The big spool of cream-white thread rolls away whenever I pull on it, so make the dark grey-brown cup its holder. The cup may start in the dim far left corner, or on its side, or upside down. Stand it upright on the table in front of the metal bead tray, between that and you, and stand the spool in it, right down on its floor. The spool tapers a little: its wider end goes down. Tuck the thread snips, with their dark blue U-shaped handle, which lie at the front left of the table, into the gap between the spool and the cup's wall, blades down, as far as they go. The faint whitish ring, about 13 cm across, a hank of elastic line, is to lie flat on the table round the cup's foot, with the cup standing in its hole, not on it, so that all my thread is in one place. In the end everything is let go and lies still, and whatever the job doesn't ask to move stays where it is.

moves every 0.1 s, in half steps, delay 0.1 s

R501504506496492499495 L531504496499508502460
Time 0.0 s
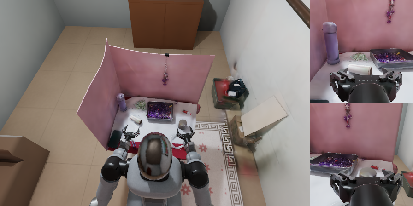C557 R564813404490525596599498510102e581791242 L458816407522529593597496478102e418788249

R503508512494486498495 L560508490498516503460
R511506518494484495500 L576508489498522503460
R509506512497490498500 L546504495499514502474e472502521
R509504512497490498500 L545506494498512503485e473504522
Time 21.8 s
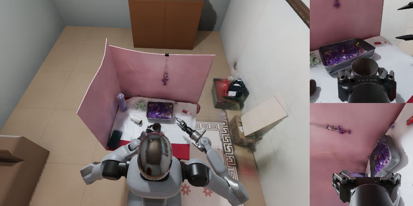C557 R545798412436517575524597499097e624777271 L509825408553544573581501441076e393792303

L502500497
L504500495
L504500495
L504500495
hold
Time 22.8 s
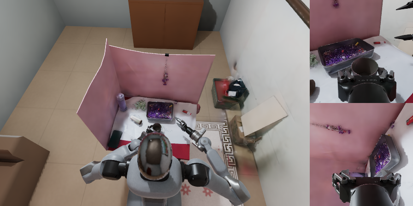C557 R545799412436518574526596500093e626776272 L510825408553544572580501441076e392792305

R489500514519490469479 L504526511
R488500513517488468494 L501526506
R488500513517488468500 L499518502500500500521
R488500513517488468500 L499508502500500500521e492494514
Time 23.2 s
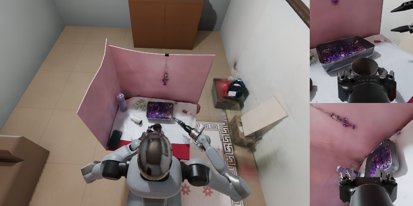C557 R543799415435523573547587514069e628775277 L511829409553544572581500441076e393793306

R487500510516490472500 L500476503499500502519e490490520
R490500510514490475500e517484528 L498442509499500502507
R490500507511492478500e516484525 L502422511
R493500510514492478500 L479432502506498492500
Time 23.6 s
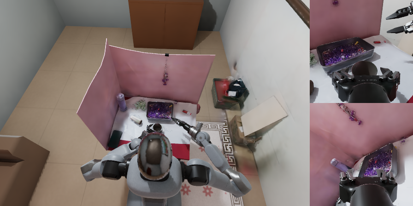C557 R541800417435528571561575526069e630774283 L511824409553546572581500441096e391791307

R490500507514492478500 L456444489508496486500
R491500508511492478500 L449462481505496486500e439440471
R491500508511492478500 L445470483506496485466e437432470
R488500509512492477500 L435478483506494485466
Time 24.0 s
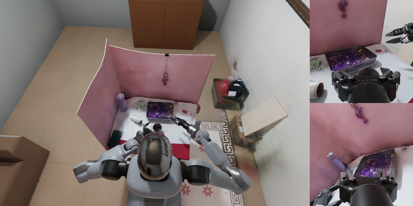C557 R540800419436532570570561536069e631772287 L503813407555537575582495443092e383783304

R490500507511492478500e510486523 L440490483504496488475
R490498507513492480500e512484524 L442496484504496488493
R491500508512492477500 L434504485504496485500
R490500507511492478500 L432512487504496488500
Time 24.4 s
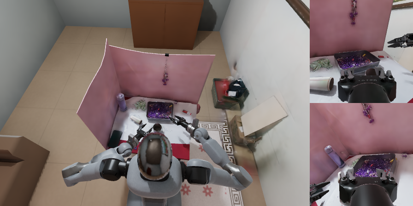C557 R539801421438536570577546545069e632771291 L491810404556528578583487445063e373768298

R464504505509490482500 L430514490506494489500
R436512505506488485500 L428512486505494486500
R425510503504488488500 L430516487504496488500
R428510506504490488500e482522554 L430514487504496488500e485458486
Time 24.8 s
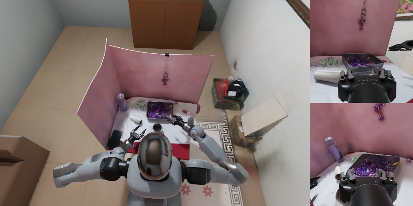C557 R531803422438540568579533552069e630774298 L477811401556518581583480447063e367755295

R425510506505490486500e483516560 L427512487505494486500e492466481
R429512504506488485500 L430514487504494488500
R429512504505488486500 L458514493
R428514506505488486500 L484508501e505506476
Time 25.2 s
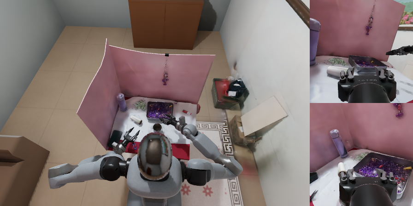C557 R517805423438544565578523559069e626778309 L465813398554510583582474450063e365749292

R428512506505490486500e478504566 Le510516467
R430514507505490486500e480494573
R428516506506488485500
R431516505506488485500
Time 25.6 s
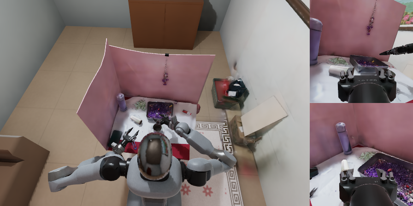C557 R504808424438548562575513565069e620780321 L464813398554510583582474450063e366750288

R431518505504488485500 Le513518467
R430522507505490484500e467488573 Le516522459
R434520505505490486500e472478574
R435524503506488485500
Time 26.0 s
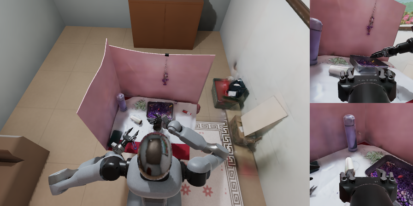C557 R490812425439552559570503571069e613782333 L464813398554510583582474450063e367752285

R434528508506488485500
R435528503504490485500 Le515520464
R438530503505490484500e458476566 Le517522460
R436530505506490485500e457466570
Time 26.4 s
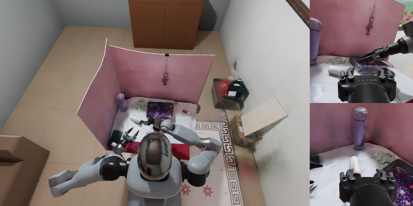C557 R478818426440557556565493576069e604780344 L464813398554510583582474449063e368753283

R442528507506490485500
R463520502504494491500
R470516503503494492500e477472538 Le513514472
R472516504503494492500e479464542 Le515516471
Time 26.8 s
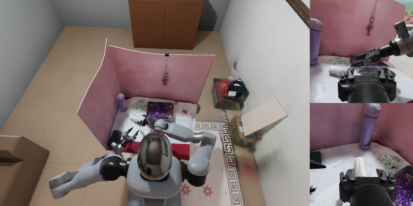C557 R468823427441560555559486579069e597776354 L464813398554510583582474450063e369754281

R471510505503494492500
R476512502502496494500
R482510501502498494500e481470531
R484510501e485460534
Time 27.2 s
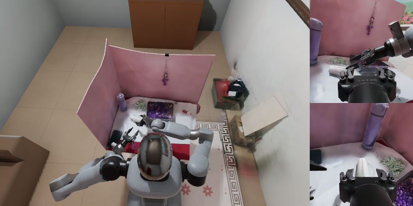C557 R463825427442561554556482581069e593772360 L464813398554510583583474450063e370756278

R485504504504496495500 Le510512480
R484508501501496496500 Le513512480
R484506501501496496500
R487506500e485462526
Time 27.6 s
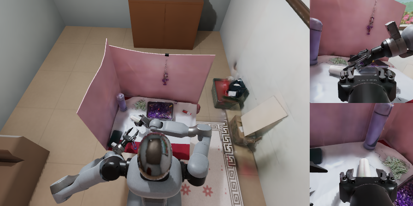C557 R460827428443563553554480582069e590766365 L464813398554510583583474450063e371757276

R493502500e492464524
hold
hold
hold
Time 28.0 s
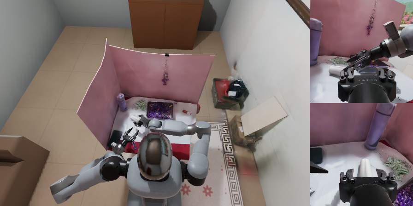C557 R460827428443563553553479582069e589762368 L464813398554510583583474450063e372757276

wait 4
R501518506
R504536511500502500500
R508546513
R507544508500504500500e489498504
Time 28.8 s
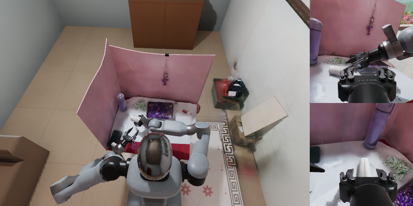C557 R460831429443563554554479581069e588763368 L464813398554510583582474450063e372758275

R505536506e490492507
R505530504
R504516505498500499460
R502506501498500499460
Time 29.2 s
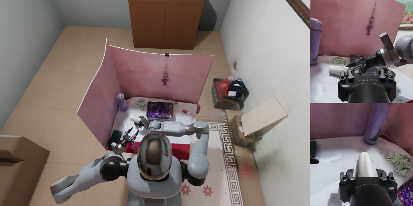C557 R461837431444562555555479581064e587763368 L464813398554510583582474450063e372758275

R500502500500500500460
R500502500500500500460
R500502500500500500460
R500502500500500500460
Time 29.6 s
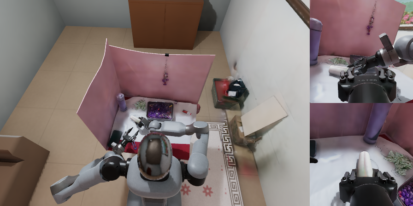C557 R461837431444563555555479581045e587762369 L464813398554510583582474450063e372758275

R500466500
R500430500
R498438503
R498472503
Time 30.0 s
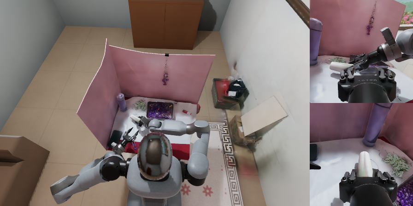C557 R460831431445563554555479581045e588761369 L464813398554510583582474450063e372758275

hold
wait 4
R511470498507500510490
R521442496516500519490
R525442494516502519490
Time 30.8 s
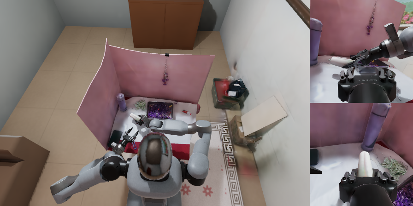C557 R462825431442558557556478580045e591760368 L464813398554510583582474450063e372758275

R526446485516500522490
R535442484520500527490
R534464485513500520490
R541480479512500517490 L523484510492504491500e502508504
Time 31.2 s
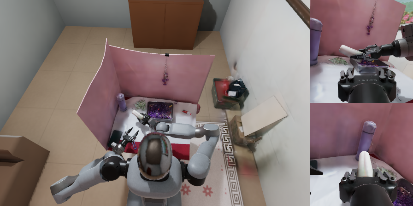C557 R468813429434540564560478576045e603760361 L464813398554510583582474450063e372758276

R552476474518500523490 L546468519482508484500e498510519
R554494475513502520490 L545456524486506485500
R555498474512502517490 L546456522486506485500
R559488472516500522490 L550460523482508481500
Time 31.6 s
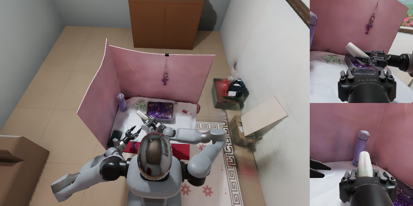C557 R477809425430523568564478574045e613762352 L471809401558515580578461450063e372759278

R559498475513500520490e543520437 L547460521485508484500
R559500475514502518490e537524438 L547462521486508485500
R560492477514502521490 L547464521484508485500
R560498480512502517490 L544462521485506486500
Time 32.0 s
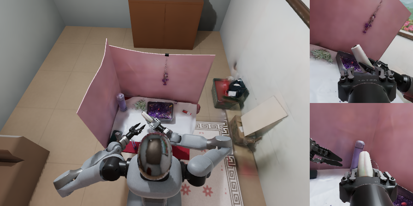C557 R489806420428504569567480571045e621765341 L480803405564517575570446453063e372763284

R536502489508502509490 L527476510492504491500
R527502490507500508490 L522482507493502492500
R526496489507500510490 L523484510492502491500
R530502490506502509490 L524480511493504492500
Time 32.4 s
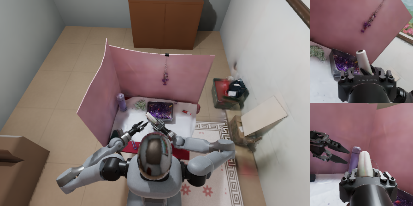C557 R496804417428493569569481570045e624766335 L485798408567518572565438455063e373767288

R523502490505500506490e506516472 L518486509495504494500
R519500492504500505490e506516472 L514488508495502494500
R520498497504502505490 L511492506495500496500
R515496496504500505490 L511492506495500496500
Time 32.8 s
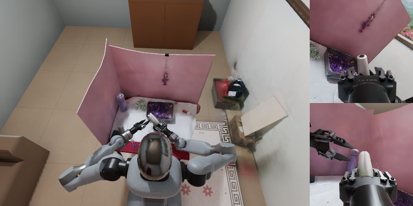C557 R500804415429487569570482569045e625768331 L489796410570518570561433457063e374770291

R515498496504500505490 L514490505495502496500
R515498496505500504490 L512490504495502496500
R510500497e501516478 L508494503
R506500499e499516482 L504496501
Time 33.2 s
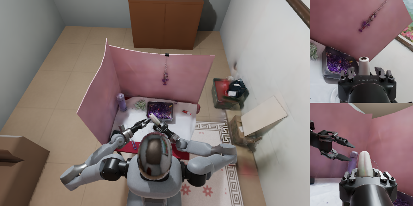C557 R503804414429483569571482568045e626769329 L491794411570519568559431458063e375771292

hold
hold
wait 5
L515506514500500500495
L526510525500500500495
